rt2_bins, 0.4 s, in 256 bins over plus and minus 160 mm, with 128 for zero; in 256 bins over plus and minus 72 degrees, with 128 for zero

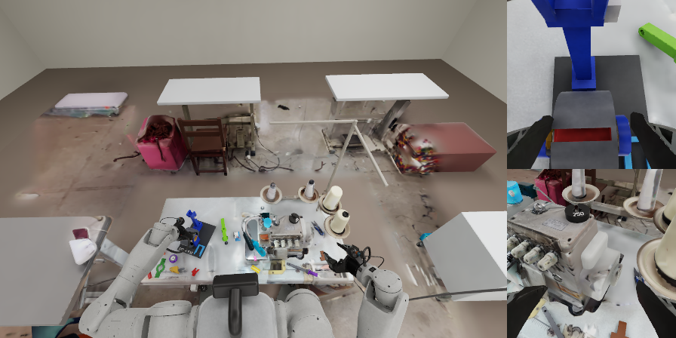R 256 -395 290, 74 35 -57, 40 -91 -3, 82. L 454 301 119, 45 -19 -87, -37 -93 1, 74. Camera -71 -56 1216, 66 -2 -75, -5 -100 -2

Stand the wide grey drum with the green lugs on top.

0 128 128 128 128 128 128 0 131 127 125 128 129 128 27
